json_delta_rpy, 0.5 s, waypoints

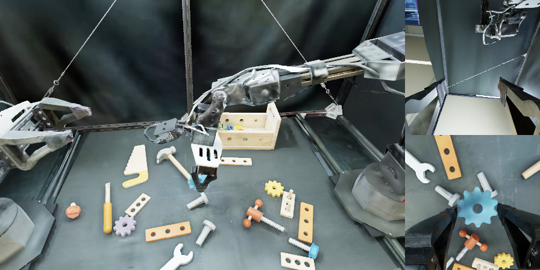R 44 2 120, -10 21 -97, 98 -13 -13, 51. L -16 195 345, -6 -97 24, 100 -7 -7, 61. Camera -316 40 551, 77 -9 -63, -12 -99 0

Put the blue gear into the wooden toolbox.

{"right": {"position": {"x": 141.4, "y": -105.9, "z": 22.5}, "rotation": {"roll": -4.5, "pitch": 2.9, "yaw": -34.3}, "grip": 0.17}, "left": {"position": {"x": -0.1, "y": 0.0, "z": -0.1}, "rotation": {"roll": 0.1, "pitch": 0.0, "yaw": 0.0}}}
